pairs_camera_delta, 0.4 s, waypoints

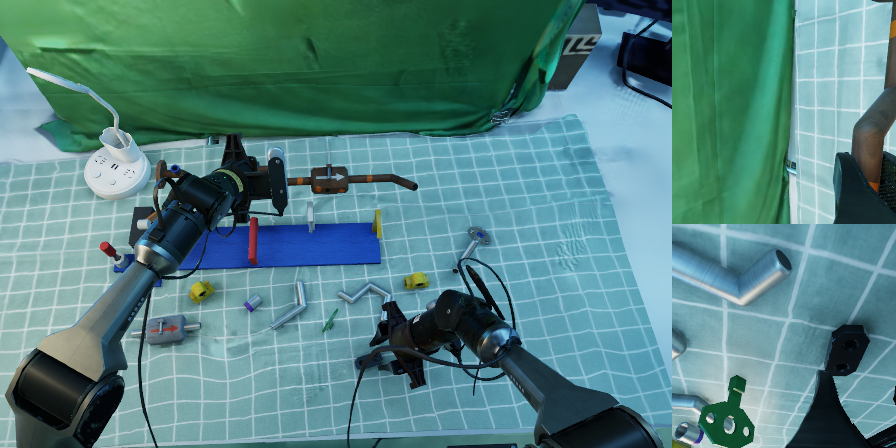R 82 234 836, -45 48 75, 30 87 -38, 39. L -145 -93 814, 15 -30 94, 3 96 29, 15. Camera 902, 2 -43 -90

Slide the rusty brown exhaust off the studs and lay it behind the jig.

R: position x=+0 y=+0 z=+0 grip=+1 | L: position x=-54 y=-26 z=+90 rotation rx=-0.4 ry=+4.0 rz=-1.7 grip=-15
